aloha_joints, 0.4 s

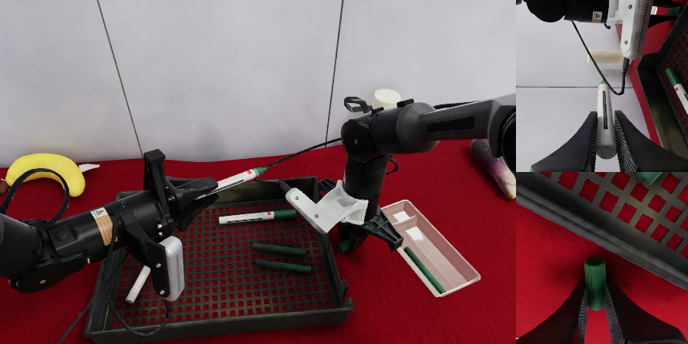R joints 18 130 -85 -4 52 -98, 387 -170 15, -2 -1 -100, 86 51 -2, 13. L joints -14 113 -41 49 -63 68, 374 57 173, 53 -83 -16, -17 8 -98, 13. Camera -16 6 570, 73 -4 -69, -8 -100 -3
[-0.238, 1.977, -0.721, 0.848, -1.105, 1.191, 0.13, 0.312, 2.263, -1.482, -0.073, 0.901, -1.709, 0.13]

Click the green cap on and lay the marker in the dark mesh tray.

[-0.238, 1.977, -0.721, 0.848, -1.105, 1.191, 0.00, 0.313, 2.088, -1.483, 0.014, 0.954, -1.627, 0.00]
